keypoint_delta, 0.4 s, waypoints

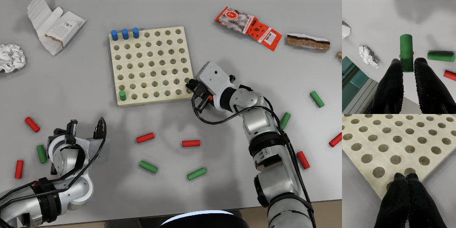R 47 940 408, -71 49 51, 58 -1 81, 0. L -233 892 270, -35 77 53, -16 51 -84, 12. Camera 963, 0 94 34, 100 0 0

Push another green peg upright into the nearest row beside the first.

R502505497502507497502508497 L557494526496491509500508489
